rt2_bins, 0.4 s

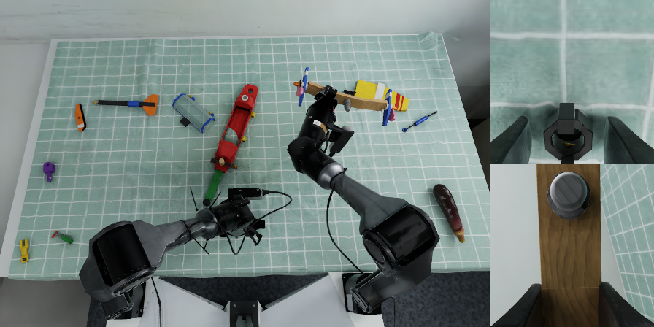R 462 -218 209, 87 -38 -31, -24 22 -95, 30. L 160 18 13, 0 2 -100, 1 -100 -2, 41. Camera 6 0 928, 36 -1 -93, -2 -100 0

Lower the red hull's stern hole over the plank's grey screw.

0 128 128 128 128 128 128 213 128 127 139 128 128 128 152
